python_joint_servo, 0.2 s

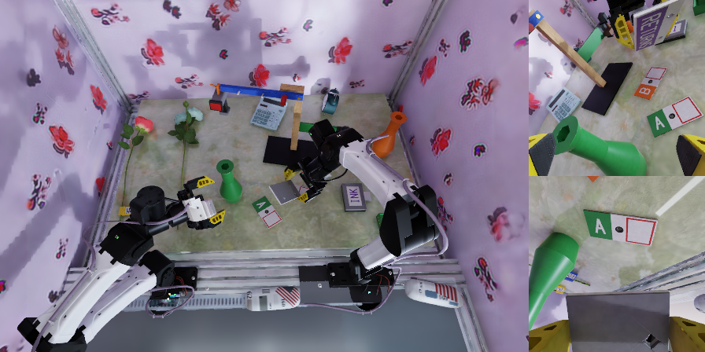R joints 23 86 70 -66 -36 79, 228 -107 165, -11 59 -80, -83 -50 -26, 61. L joints -38 26 32 -25 19 41, 162 118 241, 52 -79 -32, -78 -30 -54, 79. Camera -188 -22 942, 51 1 -86, -2 -100 -2
right.servo_j([0.395, 1.496, 1.230, -1.153, -0.635, 1.376])
right.gripper.move(0.061)
left.servo_j([-0.660, 0.460, 0.567, -0.441, 0.335, 0.723])
left.gripper.move(0.079)

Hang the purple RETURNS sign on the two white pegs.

right.servo_j([0.399, 1.557, 1.326, -1.123, -0.933, 1.357])
right.gripper.move(0.050)
left.servo_j([-0.570, 0.550, 0.457, -0.044, 0.573, 0.628])
left.gripper.move(0.080)
